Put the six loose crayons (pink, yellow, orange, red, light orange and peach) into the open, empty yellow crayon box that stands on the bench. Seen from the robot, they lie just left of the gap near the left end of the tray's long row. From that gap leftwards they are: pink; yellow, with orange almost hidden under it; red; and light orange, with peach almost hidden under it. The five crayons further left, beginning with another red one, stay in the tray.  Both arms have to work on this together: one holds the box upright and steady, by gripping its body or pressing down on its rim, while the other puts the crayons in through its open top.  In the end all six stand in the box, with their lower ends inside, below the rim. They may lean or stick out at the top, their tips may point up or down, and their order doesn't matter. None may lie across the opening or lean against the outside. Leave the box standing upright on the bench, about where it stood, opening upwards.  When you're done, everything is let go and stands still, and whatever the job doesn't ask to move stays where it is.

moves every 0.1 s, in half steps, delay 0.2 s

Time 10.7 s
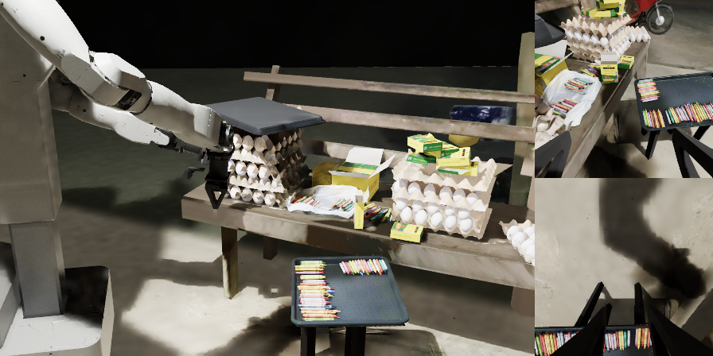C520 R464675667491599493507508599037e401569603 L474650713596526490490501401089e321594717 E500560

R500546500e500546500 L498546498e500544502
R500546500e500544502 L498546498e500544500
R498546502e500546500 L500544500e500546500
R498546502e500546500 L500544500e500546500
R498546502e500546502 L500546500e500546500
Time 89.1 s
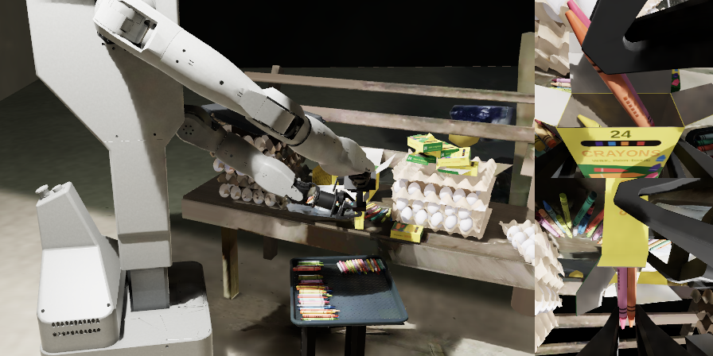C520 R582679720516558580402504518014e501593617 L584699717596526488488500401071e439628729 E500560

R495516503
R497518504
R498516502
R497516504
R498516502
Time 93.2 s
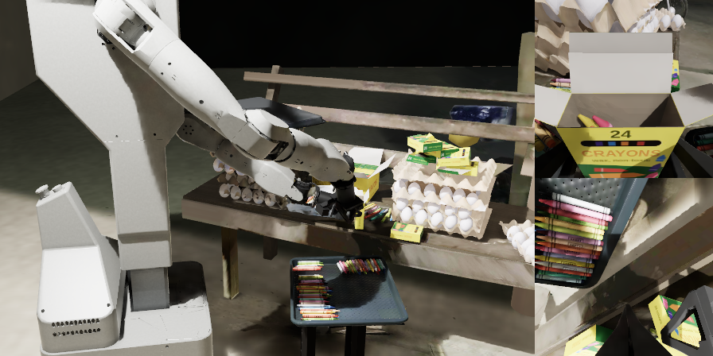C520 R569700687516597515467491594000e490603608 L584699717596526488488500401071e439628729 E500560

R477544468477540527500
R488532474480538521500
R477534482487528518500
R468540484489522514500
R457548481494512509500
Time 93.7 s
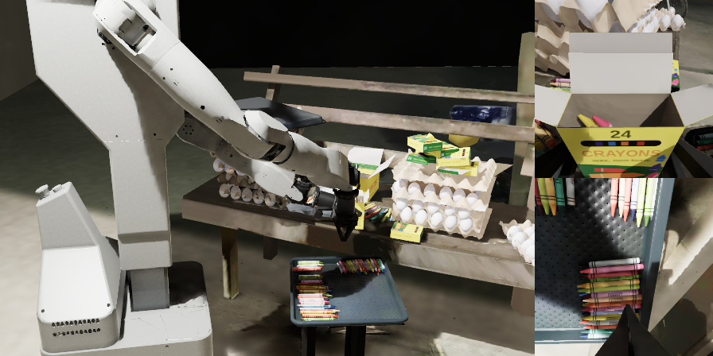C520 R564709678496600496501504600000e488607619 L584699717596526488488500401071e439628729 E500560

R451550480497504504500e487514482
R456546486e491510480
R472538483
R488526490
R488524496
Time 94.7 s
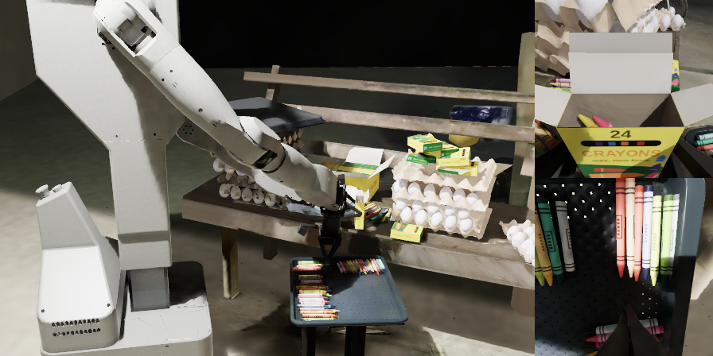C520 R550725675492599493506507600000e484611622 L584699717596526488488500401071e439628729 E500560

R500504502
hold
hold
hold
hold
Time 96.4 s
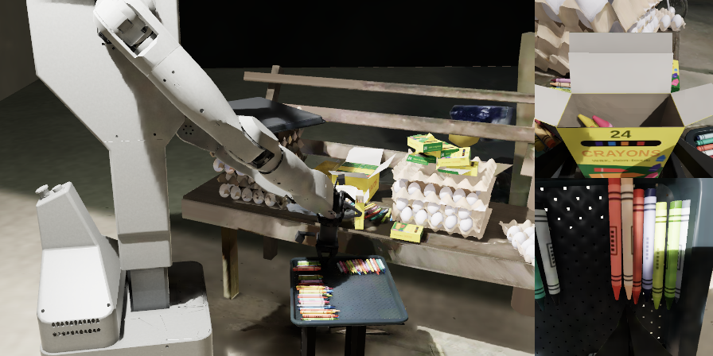C520 R549731675492599493507507600000e483612628 L584699717596526488488500401071e439628729 E500560

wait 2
R496502501
R492504501
R490504498
R487506496
R490508488
R493508483
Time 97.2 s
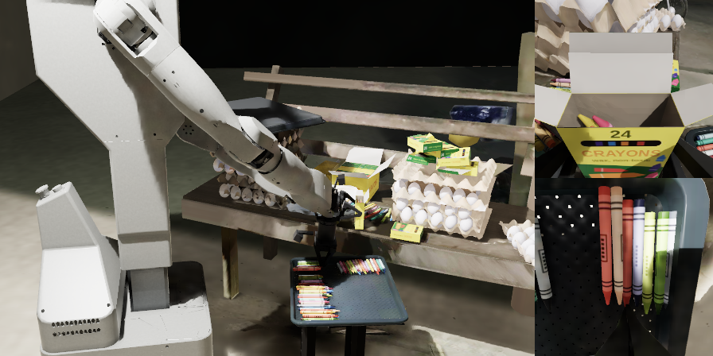C520 R547731678492600494505506600000e482612628 L584699717596526488488500401071e439628729 E500560

R495506481
R496506477
R496506475
R498504475
R498502477
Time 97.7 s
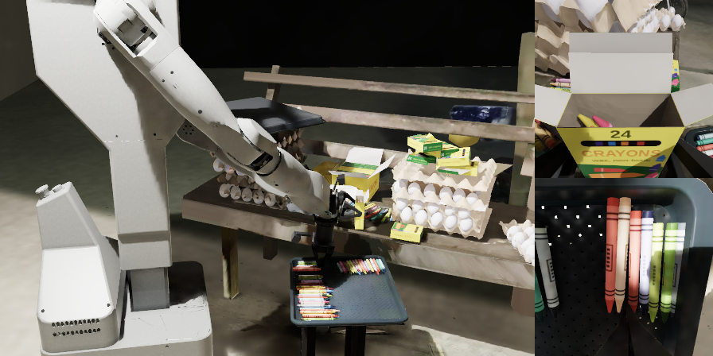C520 R546732675492599494505507600000e482613625 L584699717596526488488500401071e439628729 E500560

R500502478e508496477
R516500478e515490496
R536498478
R539476484
R529458487
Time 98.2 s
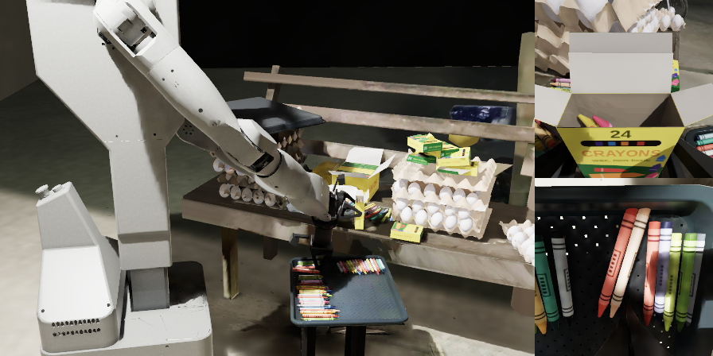C520 R546732672490599495505506600000e483612620 L584699717596526488488500401071e439628729 E500560

R503460496
R490470488
R480486486500518502526
R472500487499536504526
R469518491500524502520
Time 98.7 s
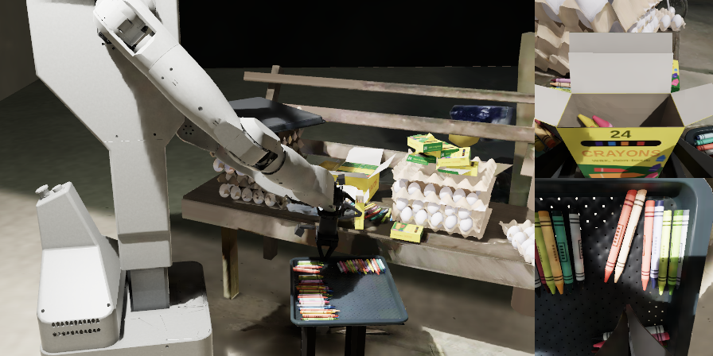C520 R548722673492599494509506599005e484611615 L584699717596526488488500401071e439628729 E500560

R468528495500506502500e491510492
R476528496
R488518498
R496512497
R493512503
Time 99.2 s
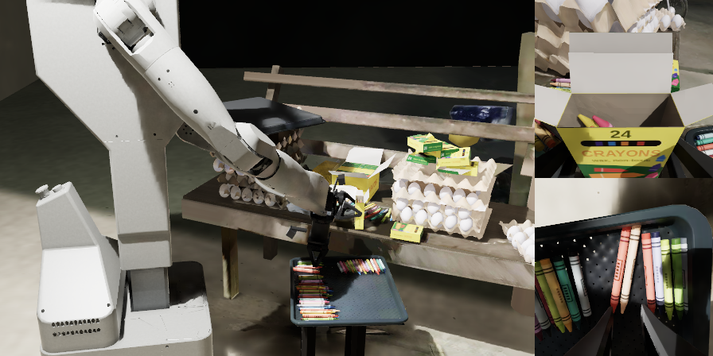C520 R541727671489599494519508598025e481612613 L584699717596526488488500401071e439628729 E500560

R497508504
R498506502
R498504500
R498504498
R498504498
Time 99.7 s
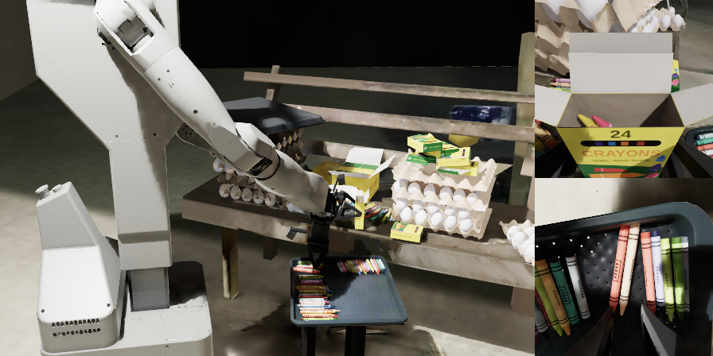C520 R541728672489599495520507598025e481613613 L584699717596526488488500401071e439628729 E500560

R498504498
R498504498
R498504498
R500504498
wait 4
R499504496498508500507
R499506494498516500507
R495508491500520500500
R494510489500518500500
R493514491500510500500
R497516493
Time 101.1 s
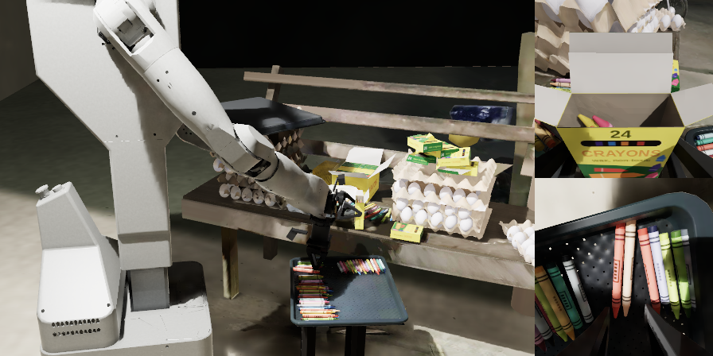C520 R541729671490599496531507595031e480614613 L584699717596526488488500401071e439628729 E500560

R499512496
R500510498
R499506504
R499502508
R499502506
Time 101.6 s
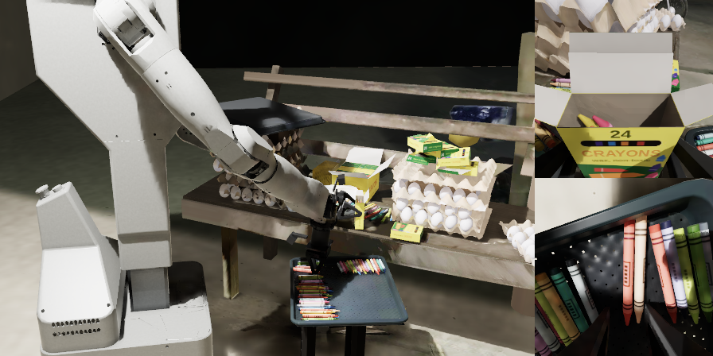C520 R541731669490599495534508594031e479614613 L584699717596526488488500401071e439628729 E500560

hold
hold
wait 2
R500500502500500500468
R500500502500500500468
R500502500500500500482
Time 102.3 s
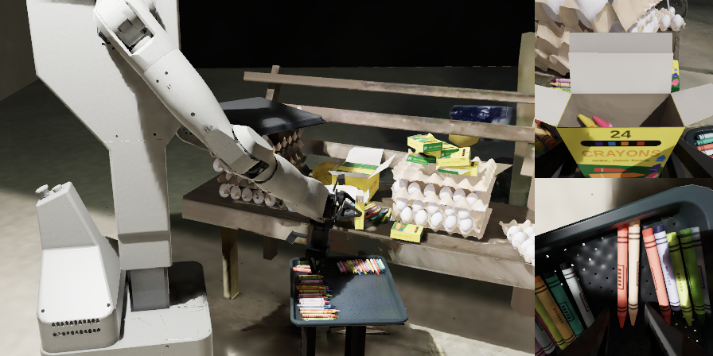C520 R541731670490599496533507594018e479614614 L584699717596526488488500401071e439628729 E500560

R500502498500502500486
R500502500500500500486
R500502500500500500486
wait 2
R507500497
R513498494
R519498493
R524498490
R528482491
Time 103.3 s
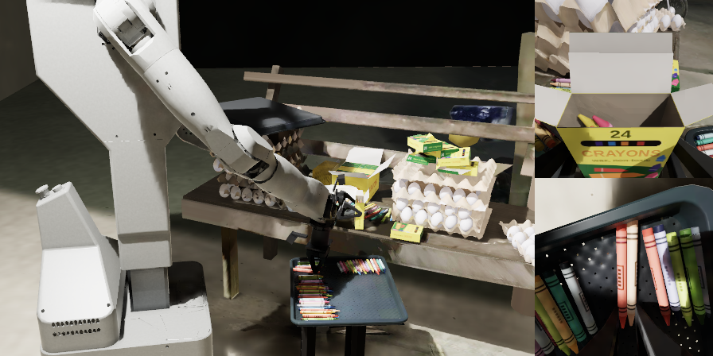C520 R541731670489599496532507594014e480614614 L584699717596526488488500401071e439628729 E500560

R526466490
R527450494503492494490
R537440494506486489490
R548424490509476483490
R554412491510472479490
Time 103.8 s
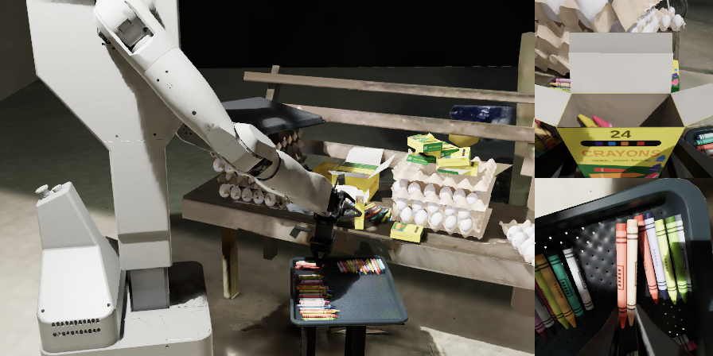C520 R546723671492600498528504596014e482611609 L584699717596526488488500401071e439628729 E500560

R555412497514466476490
R554418503515460474490
R546430506515458474490
R539440509515460474490
R537446510516460474490
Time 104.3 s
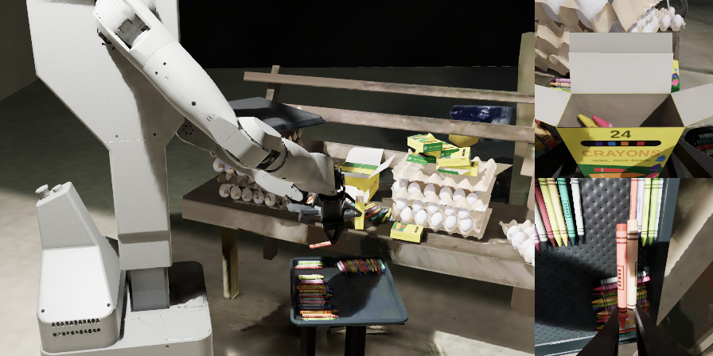C520 R557704674511599512494489599014e486603594 L584699717596526488488500401071e439628729 E500560

R537446510515460472490
R539446509515460472490
R541442511515460474490
R543442509515462474490
R545440512517462472490
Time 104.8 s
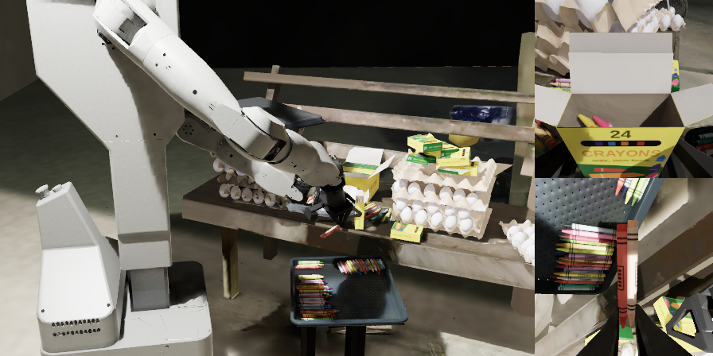C520 R563692680524591533455480587014e490595585 L584699717596526488488500401071e439628729 E500560

R544440514517460472490
R543444511515460472490
R544442514515462472490
R544442518517462472490e509484493
R546444526517462472490e509494508
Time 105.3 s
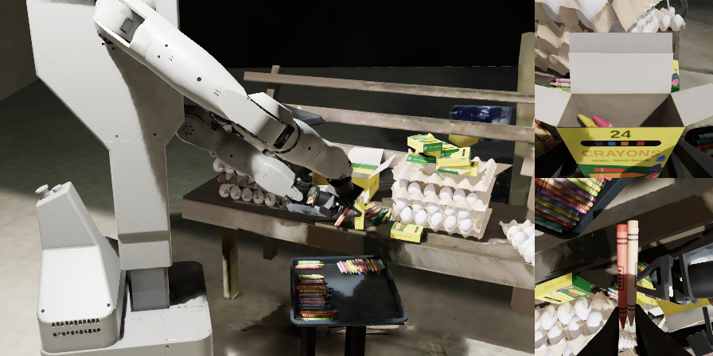C520 R570679687526578557422483560014e495587581 L584699717596526488488500401071e439628729 E500560

R543450536516464474490
R535464567512468480490
R533462607511472482490
R532454625513476484490
R526454624513476484490
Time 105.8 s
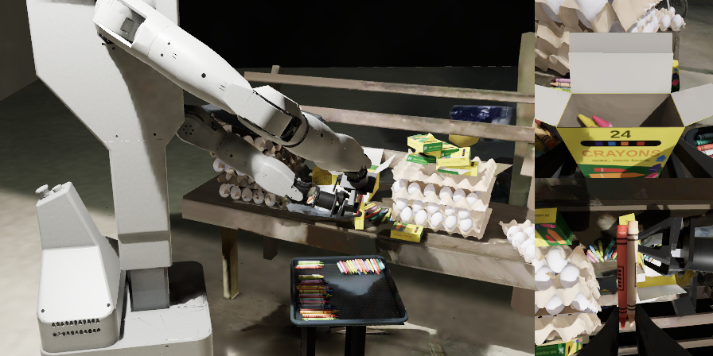C520 R580670695521567571406495533014e499584588 L584699717596526488488500401071e439628729 E500560

R523468591508482487490
R525478569506486489490
R512502538503492494490
R505522519
R496528510
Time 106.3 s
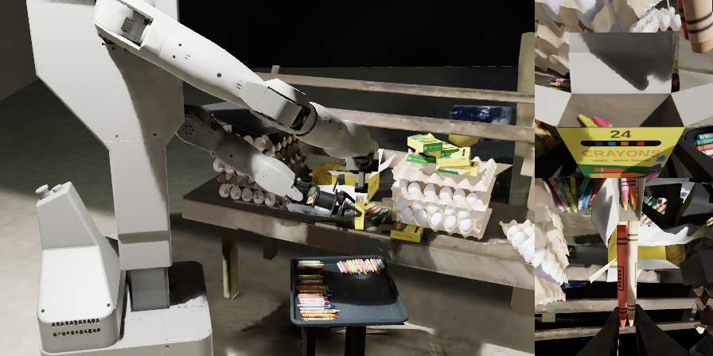C520 R584662719515558580402502518014e504585605 L584699717596526488488500401071e439628729 E500560

R493530505
R491526505
R491520507
R493516505
R495516503
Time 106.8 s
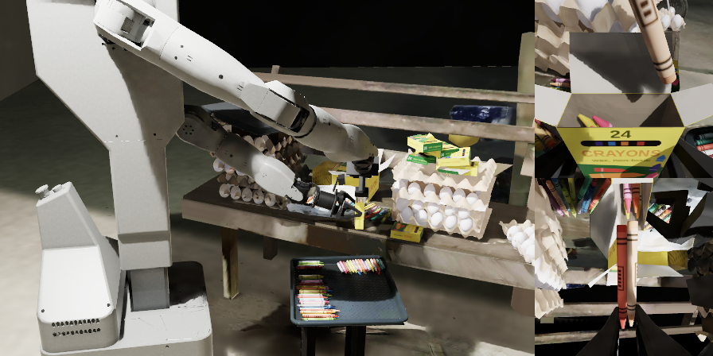C520 R583666720515559580402502518014e504587609 L584699717596526488488500401071e439628729 E500560

R496516501
R496514501
R498508500
R500504500
hold
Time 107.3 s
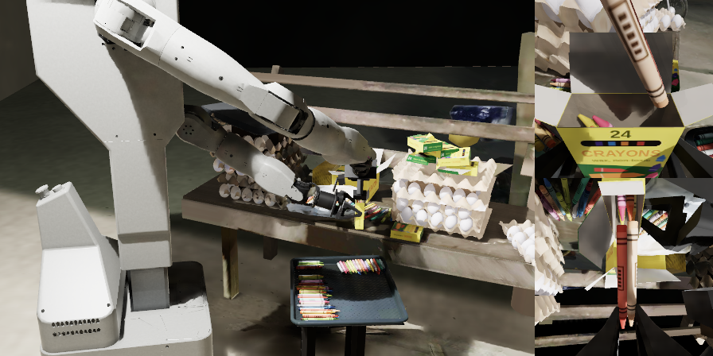C520 R582669721515559580402502518014e503588610 L584699717596526488488500401071e439628729 E500560

hold
R500506500
R500508500
R498514500
R498516500
R496520499
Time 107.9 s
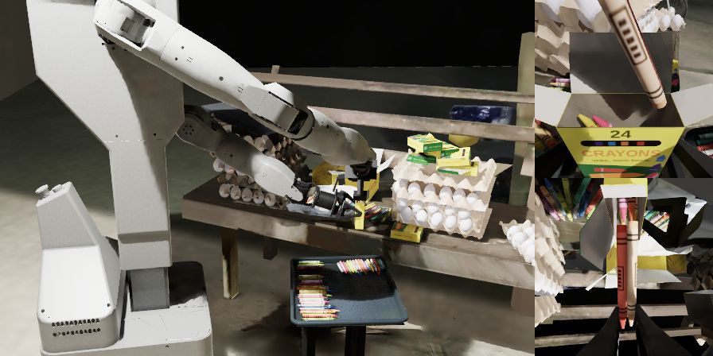C520 R583670721516558580402502518014e503588611 L584699717596526488488500401071e439628729 E500560

R498520502
R498514502
R498514502
R498514500
R498514500
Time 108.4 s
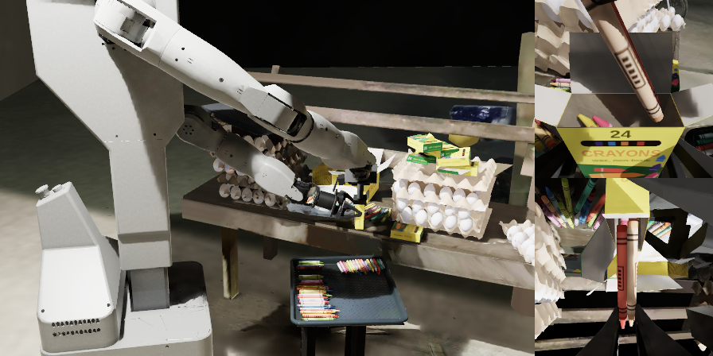C520 R583673721516558580402502518014e502590613 L584699717596526488488500401071e439628729 E500560

R496516499
R498518502
R498516502
R495516503
R496518499
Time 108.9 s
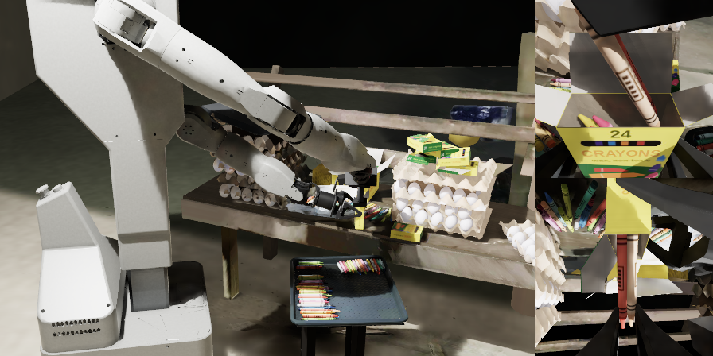C520 R583676720516559579402502518014e502591615 L584699717596526488488500401071e439628729 E500560

R498516500
R498516500
R498518500
R498514502
R496516501
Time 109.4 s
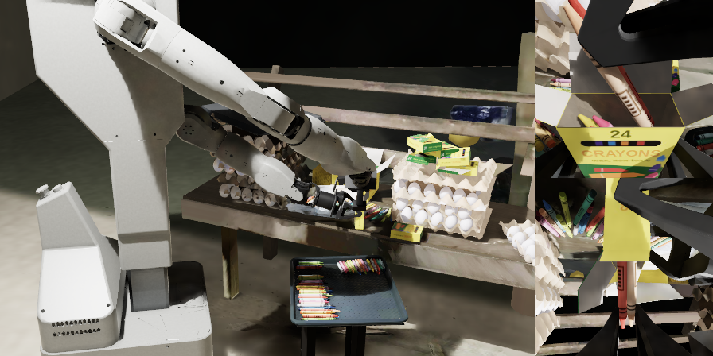C520 R583678720516558580402502518014e501592618 L584699717596526488488500401071e439628729 E500560

R498518500
R500516500
R498516502
R496516501
R498516502
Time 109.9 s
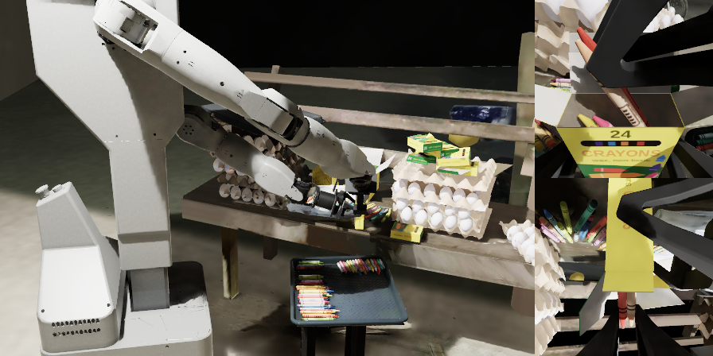C520 R583681720516558580402502518014e500594620 L584699717596526488488500401071e439628729 E500560

R496516501
R498518500
R498514500
R498516502
R498518502
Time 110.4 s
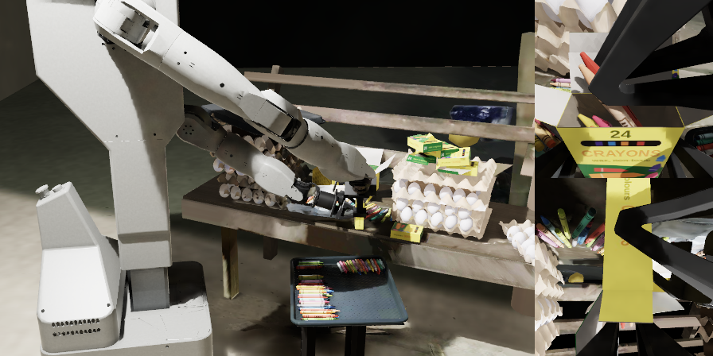C520 R583684720516559579402502518014e499595623 L584699717596526488488500401071e439628729 E500560

R498516502
R496510501
R496506499
hold
hold
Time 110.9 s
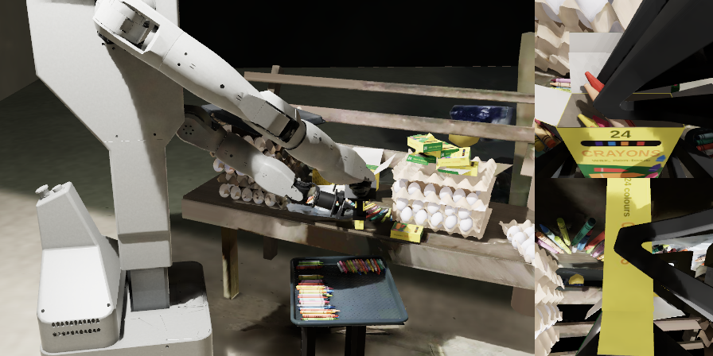C520 R583686720516559579402502518014e498596626 L584699717596526488488500401071e439628729 E500560

R500502498500500500514
R500502498500500500510
R500502498500500500508
hold
R500500498
R500496498
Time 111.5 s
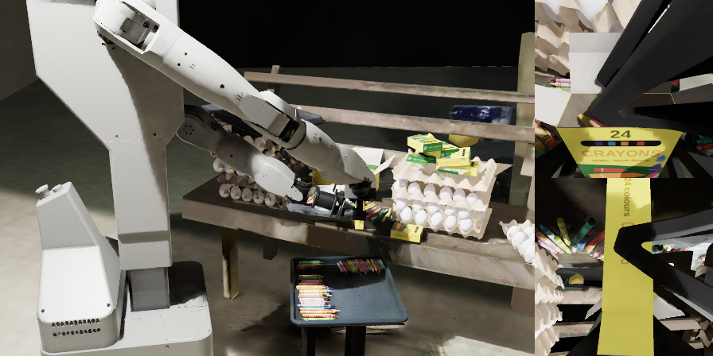C520 R583686720516558580402502518023e498596625 L584699717596526488488500401071e439628729 E500560

R499484494
R501476484
R508458477 L500502500500500500520
R514440478 L500502500500500500520e504500513
R517444481490502498500 L500502500500500500514e504500513
